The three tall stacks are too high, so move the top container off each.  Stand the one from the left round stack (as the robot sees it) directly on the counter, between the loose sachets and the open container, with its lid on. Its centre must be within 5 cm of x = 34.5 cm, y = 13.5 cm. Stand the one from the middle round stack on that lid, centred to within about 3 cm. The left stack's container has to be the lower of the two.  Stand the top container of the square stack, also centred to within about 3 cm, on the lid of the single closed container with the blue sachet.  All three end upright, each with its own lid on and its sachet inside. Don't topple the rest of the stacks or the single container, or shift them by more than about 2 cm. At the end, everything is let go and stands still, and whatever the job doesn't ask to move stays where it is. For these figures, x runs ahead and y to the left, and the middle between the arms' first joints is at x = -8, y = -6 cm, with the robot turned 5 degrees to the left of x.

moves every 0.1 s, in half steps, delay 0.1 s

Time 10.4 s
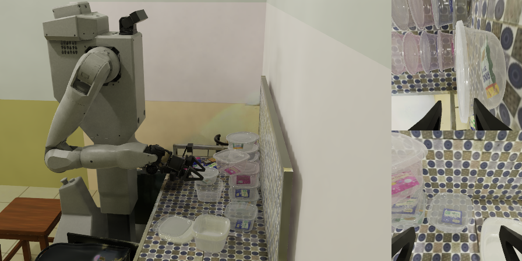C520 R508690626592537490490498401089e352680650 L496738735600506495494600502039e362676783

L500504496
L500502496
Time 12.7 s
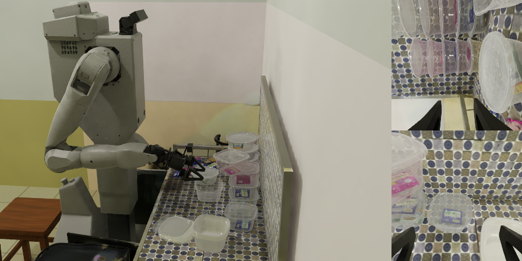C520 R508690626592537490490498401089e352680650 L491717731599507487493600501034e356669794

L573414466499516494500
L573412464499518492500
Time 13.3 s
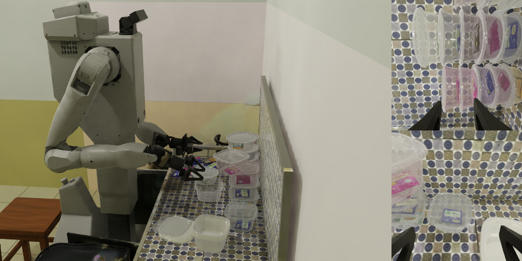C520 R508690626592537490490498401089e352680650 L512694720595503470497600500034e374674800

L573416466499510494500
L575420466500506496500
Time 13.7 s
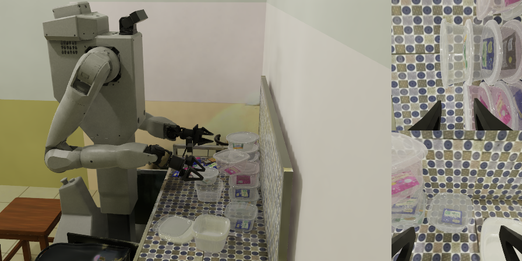C520 R508690626592537490490498401089e352680650 L526679714593500464500600501034e387678799

L523488490
L513500493
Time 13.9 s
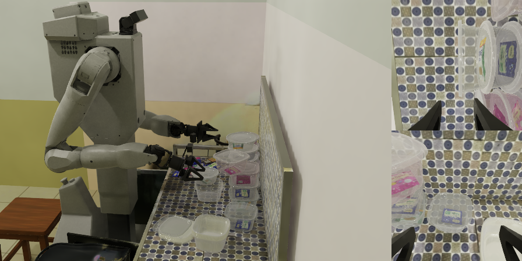C520 R508690626592537490490498401089e352680650 L528676713593499464502600501034e391679798

L511500493
L514498495
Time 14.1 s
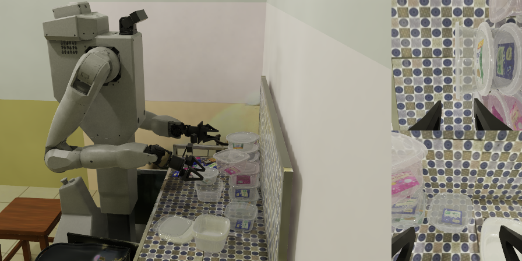C520 R508690626592537490490498401089e352680650 L529678712593500464500600501034e391679797

L516498496
L516500496
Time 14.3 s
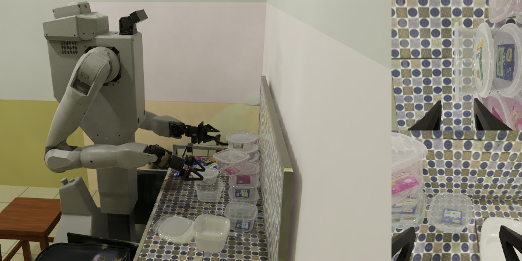C520 R508690626592537490490498401089e352680650 L530677711593500465500600501034e393680797

L514502495
L508502497
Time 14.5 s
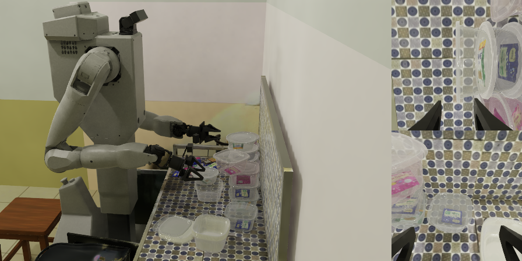C520 R508690626592537490490498401089e352680650 L532677711594500465500600501034e394680796

hold
hold
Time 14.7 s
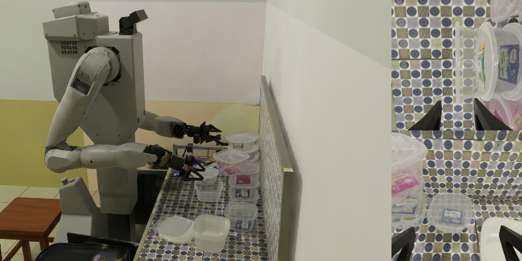C520 R508690626592537490490498401089e352680650 L532677711594500465500600501034e394680796

hold
L517502492
L535502484
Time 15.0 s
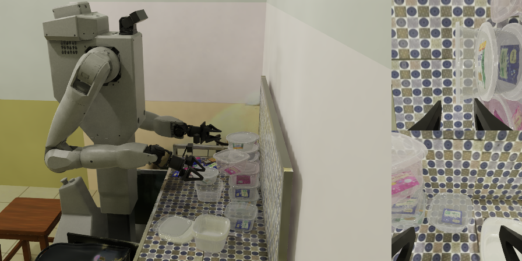C520 R508690626592537490490498401089e352680650 L533678711593500464500600501034e395681795

L540496482
L537490486
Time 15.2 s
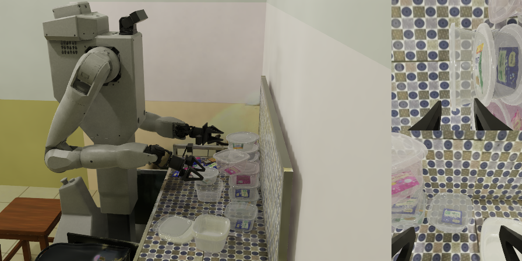C520 R508690626592537490490498401089e352680650 L537678709594501465500600501034e398682793

L525496489
L517502492
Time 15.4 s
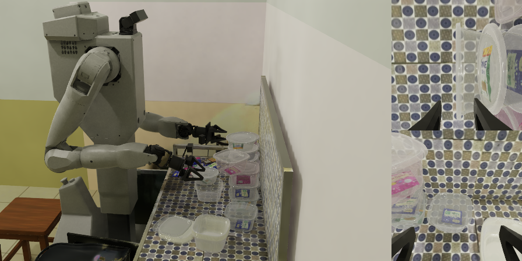C520 R508690626592537490490498401089e352680650 L540677708594500465500600501034e401683792

L512502495
L508500495
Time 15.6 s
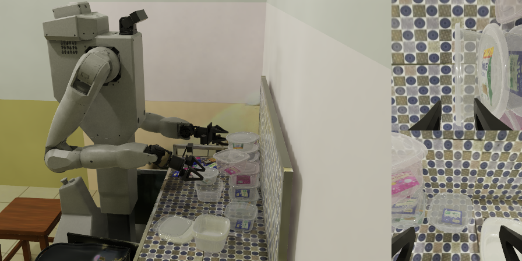C520 R508690626592537490490498401089e352680650 L541677707594500465500600501034e402683791

L504498498500500500466
L502498498500500500466
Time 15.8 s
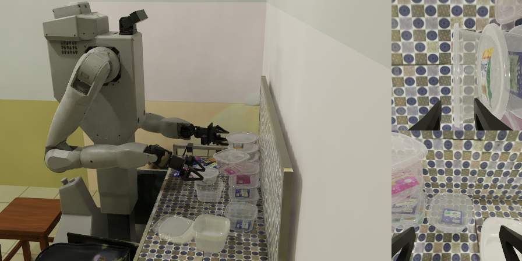C520 R508690626592537490490498401089e352680650 L541677707594500465500600501020e402683791

L500500500500500500481
hold
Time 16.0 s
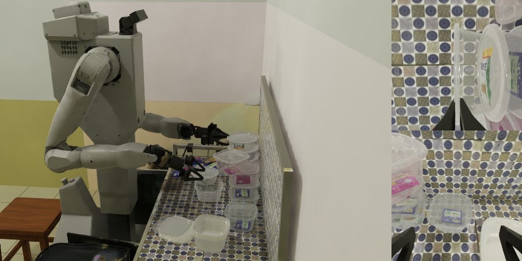C520 R508690626592537490490498401089e352680650 L541677707594500465500600501005e402683791

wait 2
L500490500
L500480500
L500466500
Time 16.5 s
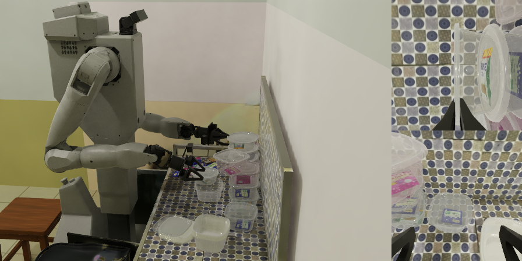C520 R508690626592537490490498401089e352680650 L541677707593501465499600501005e402683790

L500452500
L502462498
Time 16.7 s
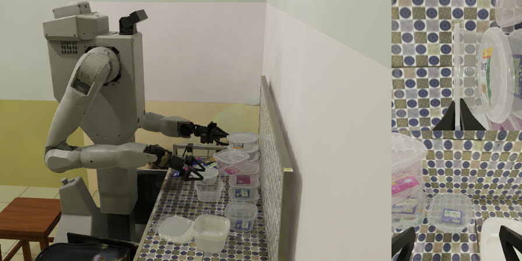C520 R508690626592537490490498401089e352680650 L541674706593502464498600500005e403683791

L502480500
L502494502
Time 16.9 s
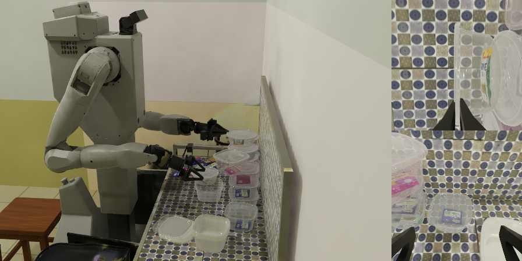C520 R508690626592537490490498401089e352680650 L541671705593501463499600500005e404683791

hold
hold
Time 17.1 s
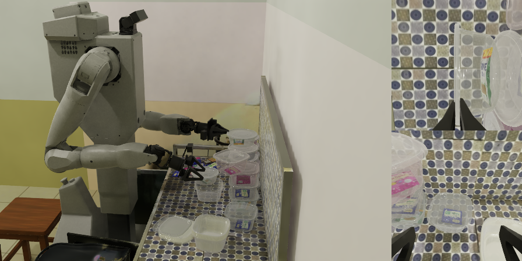C520 R508690626592537490490498401089e352680650 L541671705593501463499600500005e404683791

L480498516500498498496
L461500528
L442500538500496500496
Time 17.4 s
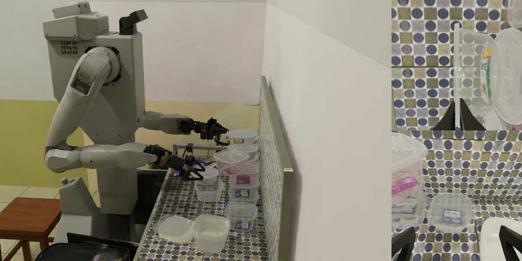C520 R508690626592537490490498401089e352680650 L540669707593499464501600500005e402683792

L432510539
L430506539500496502496
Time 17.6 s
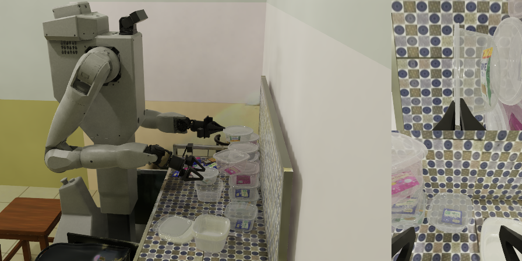C520 R508690626592537490490498401089e352680650 L533670713594500467500600500005e395680797

L452504525
L453502527
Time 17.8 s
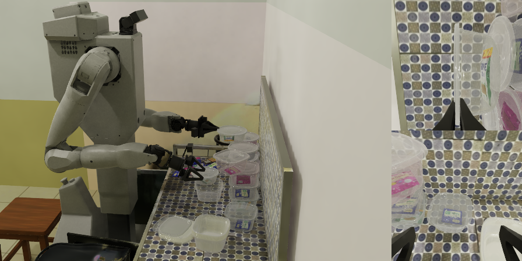C520 R508690626592537490490498401089e352680650 L526671716595501467499600500005e390678800

L445500534500496500496
L436494543
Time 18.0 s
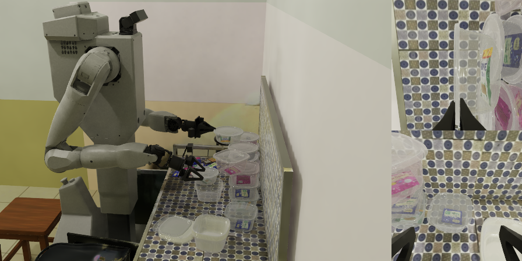C520 R508690626592537490490498401089e352680650 L523669719595499468501600500005e385676803

L448508525
L450514525502498502496
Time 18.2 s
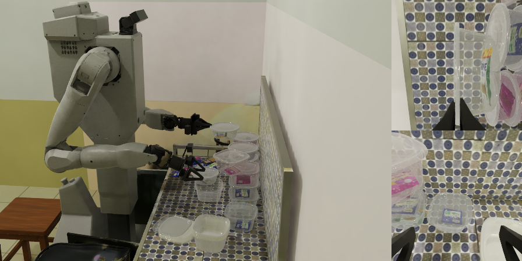C520 R508690626592537490490498401089e352680650 L519670722595500470501600500005e381673805

L443510532
L436504541500496498496
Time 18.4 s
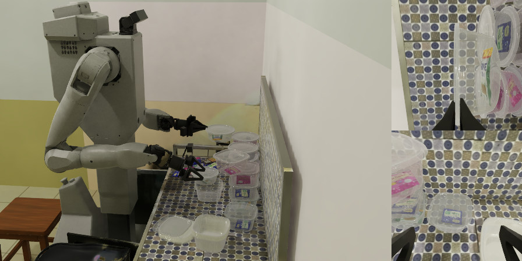C520 R508690626592537490490498401089e352680650 L513670725596499470501600500005e375669809

L451512527
L456532521500498504496
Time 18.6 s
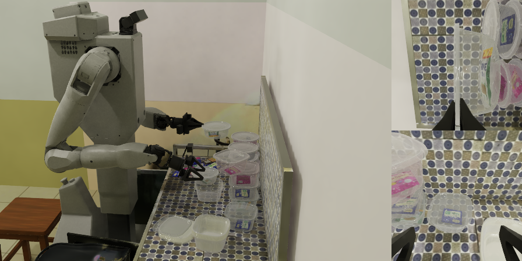C520 R508690626592537490490498401089e352680650 L509671728596499471501600501005e371667810

L456540527498496502496
L449548531
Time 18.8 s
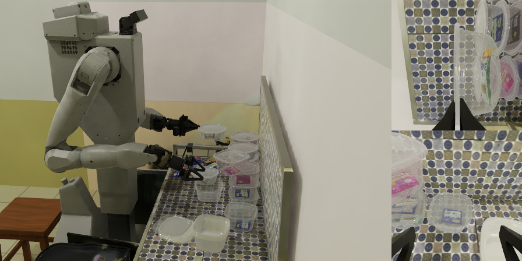C520 R508690626592537490490498401089e352680650 L505673730596499472501600500005e366664812

L462544522
L477554510500496504496
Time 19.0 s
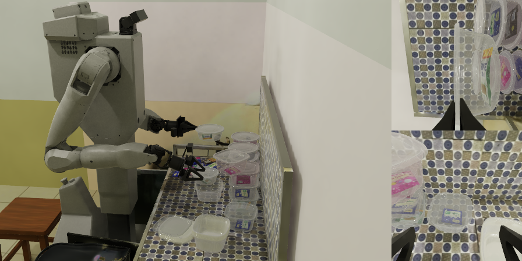C520 R508690626592537490490498401089e352680650 L499680734597501474499600500005e362661813

L487560509
L489568509500496498496e494508484
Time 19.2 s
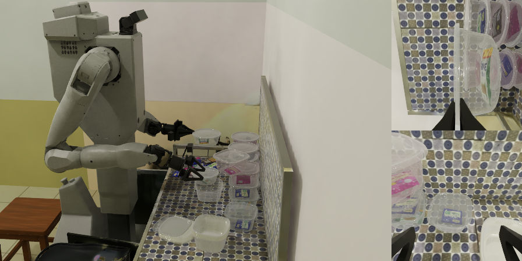C520 R508690626592537490490498401089e352680650 L498684734597500475500600500005e360660812

L491552507
L496552500500496502496
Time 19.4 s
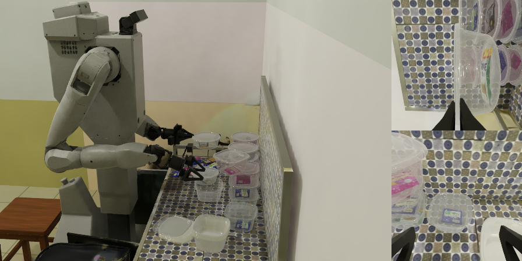C520 R508690626592537490490498401089e352680650 L497690736597500476500600501005e360661811

L500556498
L502572500500496498496
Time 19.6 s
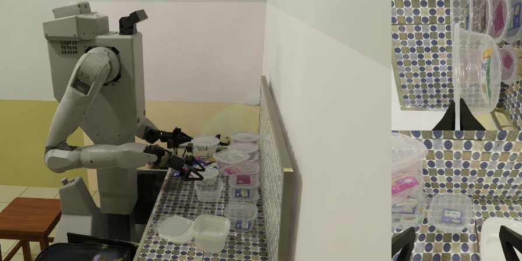C520 R508690626592537490490498401089e352680650 L497694736597500477500600501005e359662810

L500552500
L502550498498496500496
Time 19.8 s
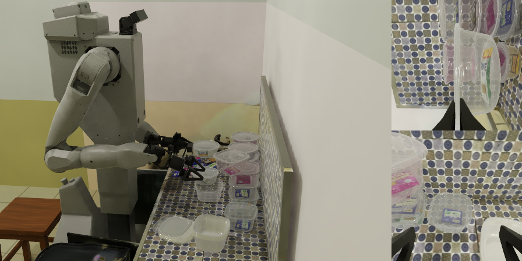C520 R508690626592537490490498401089e352680650 L497702736598501478500600502005e360664807

L502556496
L504570498500496500496
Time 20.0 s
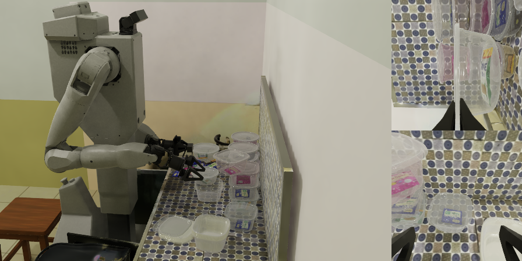C520 R508690626592537490490498401089e352680650 L497706736598499479501600501005e360665804

L502554498
L502540498
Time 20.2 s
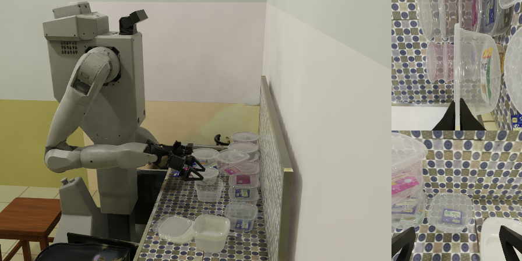C520 R508690626592537490490498401089e352680650 L496714736598501480499600502005e360667801

L502532498498498498496
L502534498
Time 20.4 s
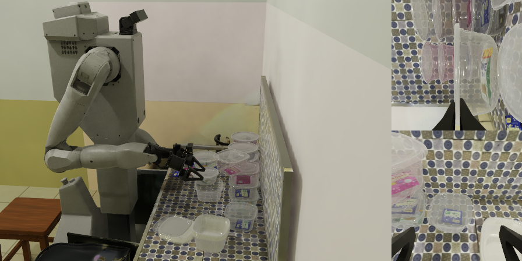C520 R508690626592537490490498401089e352680650 L496717736598500480500600501005e361669800

L502530498
L502514496
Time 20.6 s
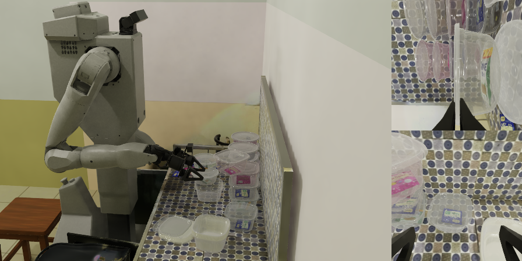C520 R508690626592537490490498401089e352680650 L496722737598501481499600502005e362670798

L502510498
L502510498
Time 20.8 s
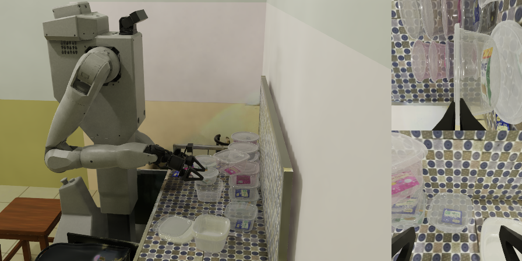C520 R508690626592537490490498401089e352680650 L497722736598500481500600501005e362670797

L500514498
L500514498
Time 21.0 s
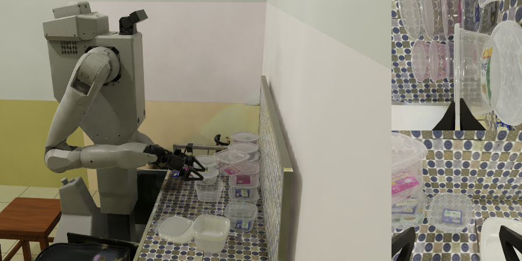C520 R508690626592537490490498401089e352680650 L497724737598500481500600501005e362671797

L500510496
L502510496
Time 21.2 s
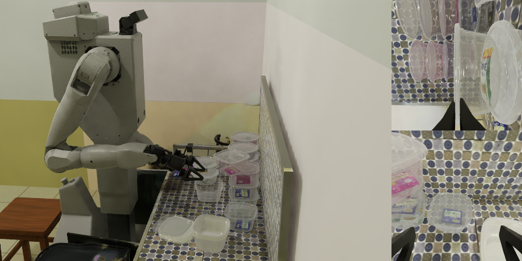C520 R508690626592537490490498401089e352680650 L497725737598501481500600501005e362671796

L502508498
L500504498
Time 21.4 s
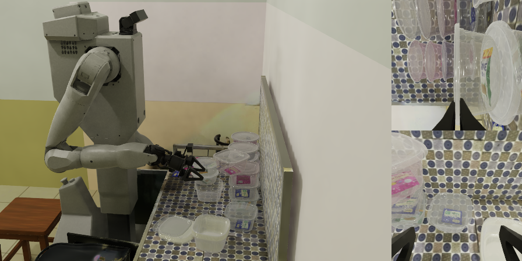C520 R508690626592537490490498401089e352680650 L497727737598501481500600501005e363671796

hold
hold
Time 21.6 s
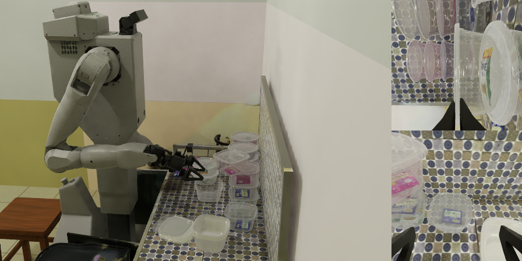C520 R508690626592537490490498401089e352680650 L497727736598500481500600501005e363672795

hold
L500500498500500500540
L500500498500500500540
L500500498500500500533
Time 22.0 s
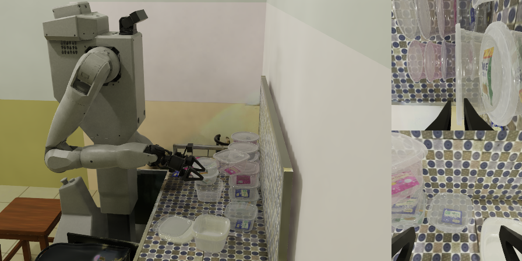C520 R508690626592537490490498401089e352680650 L497726736598500481500600501034e363672795

L500500500500500500513
hold
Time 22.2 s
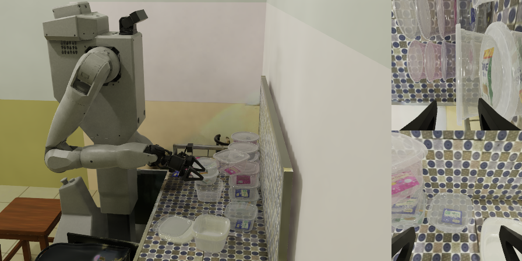C520 R508690626592537490490498401089e352680650 L497726736598500481500600501044e363672795

hold
hold
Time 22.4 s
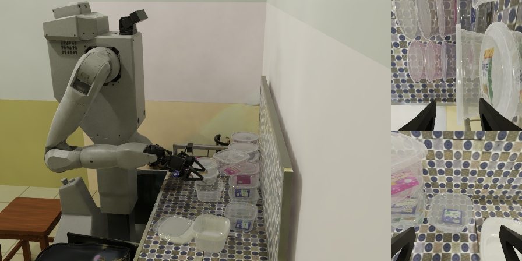C520 R508690626592537490490498401089e352680650 L497726736598500481500600501046e363672795

hold
L494502501
L486504501
L472504505
L463504508
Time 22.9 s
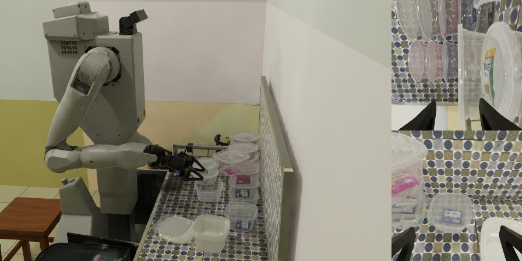C520 R508690626592537490490498401089e352680650 L496726736598499481501600501046e362671795

L451500509
L451494509
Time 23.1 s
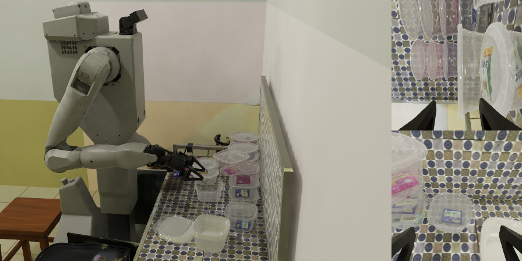C520 R508690626592537490490498401089e352680650 L491726736598499481501600500046e359669796

L459490508
L471494507
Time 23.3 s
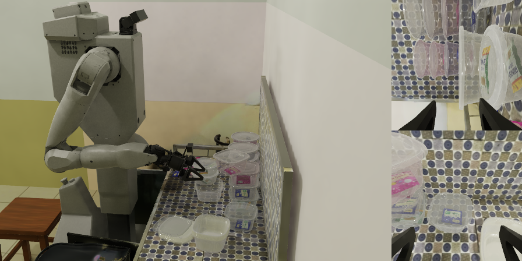C520 R508690626592537490490498401089e352680650 L487725737598499481500600500046e356667797

L473480507
L469462507
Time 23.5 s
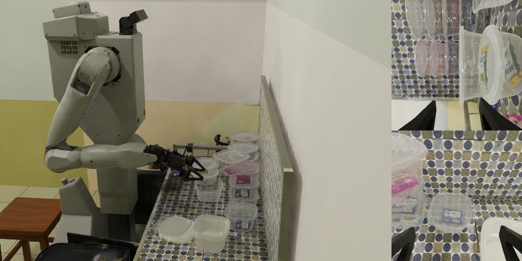C520 R508690626592537490490498401089e352680650 L485724737598500481500600500046e354665798

L477472506
L486496503
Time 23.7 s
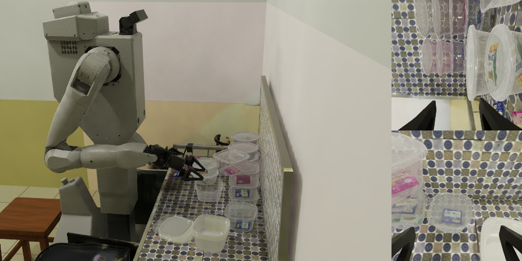C520 R508690626592537490490498401089e352680650 L483720738598499481501600499046e353664800

L494506503
Le505498510
